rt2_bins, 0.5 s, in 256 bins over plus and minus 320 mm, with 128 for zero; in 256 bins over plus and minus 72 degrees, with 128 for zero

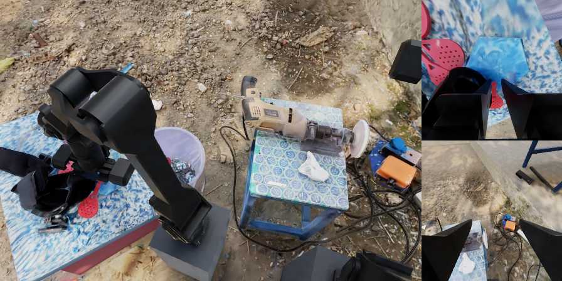R 351 -168 278, 76 0 -65, 1 -100 2, 86. L 29 440 -33, -14 2 -99, 13 -99 -4, 18. Camera -131 70 639, 48 19 -86, 38 -93 0

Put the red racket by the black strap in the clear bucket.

0 128 128 128 128 128 128 0 126 128 127 128 128 128 199
